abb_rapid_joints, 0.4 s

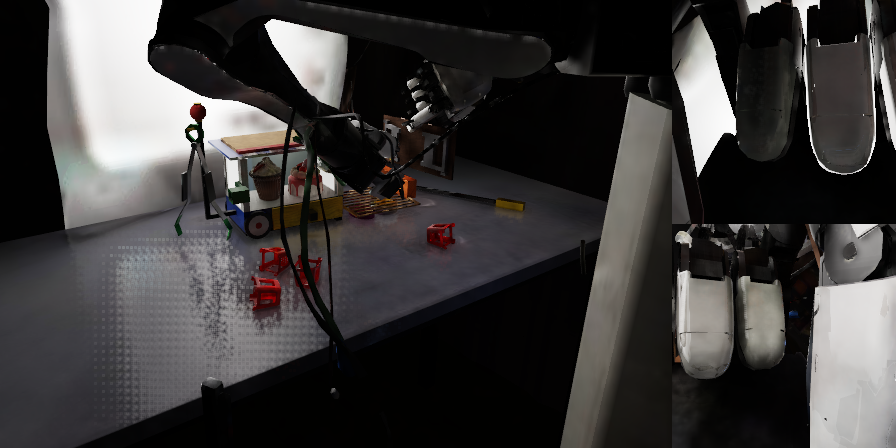R joints -19 -36 34 89 -35 144, 344 -71 206, 28 19 -94, 9 -98 -17, 3, tips 41 84 64, 42 55 69, 27 74 5, 41 73 -7, 56 69 -19. L joints 42 -70 43 -47 -60 48, 379 -45 171, 0 -98 21, 100 0 0, 0, tips 35 -86 69, 35 -59 71, 19 -74 13, 33 -75 -3, 47 -74 -14. Camera -288 583 412, 73 -56 -38, -61 -79 0
T_ROB_R: MoveAbsJ [-19.5,-35.7,33.9,89.0,-34.6,143.5], vmax, fine, tool0;
T_ROB_R: g_MoveTo 3.3;
T_ROB_R: Set_thumb [41.3,84.5,64.2];
T_ROB_R: Set_index [41.9,55.0,68.8];
T_ROB_R: Set_middle [27.0,73.9,4.7];
T_ROB_R: Set_ring [41.3,72.6,-7.1];
T_ROB_R: Set_little [56.3,69.0,-18.9];
T_ROB_L: MoveAbsJ [41.8,-69.9,43.5,-47.3,-59.6,47.8], vmax, fine, tool0;
T_ROB_L: g_MoveTo 0.0;
T_ROB_L: Set_thumb [35.5,-85.5,68.6];
T_ROB_L: Set_index [35.3,-59.4,70.9];
T_ROB_L: Set_middle [19.2,-73.9,13.0];
T_ROB_L: Set_ring [32.6,-75.1,-2.5];
T_ROB_L: Set_little [46.8,-74.4,-14.4];

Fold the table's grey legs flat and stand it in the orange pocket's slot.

T_ROB_R: g_MoveTo 0.0;
T_ROB_R: Set_thumb [41.3,84.7,64.3];
T_ROB_R: Set_index [41.9,54.9,68.8];
T_ROB_L: MoveAbsJ [41.0,-72.2,43.3,-48.2,-60.0,49.2], vmax, fine, tool0;
T_ROB_L: Set_index [35.3,-59.5,70.9];
